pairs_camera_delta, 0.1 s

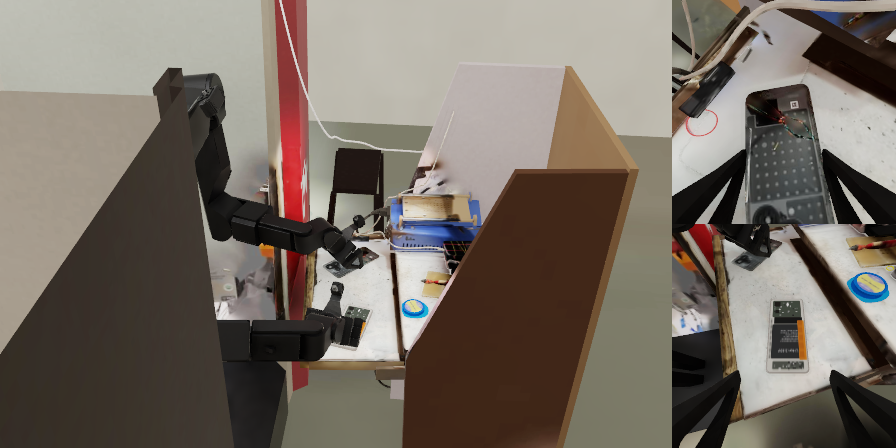R 6 249 1754, 23 12 97, 95 18 -25, 90. L 49 101 2105, 50 47 72, 54 48 -69, 73. Camera 1285, 0 -83 -56

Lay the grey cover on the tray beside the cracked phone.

R: position x=+0 y=+0 z=+0 grip=+1 | L: position x=+0 y=-12 z=-29 rotation rx=-0.2 ry=+3.3 rz=+0.8 grip=-7
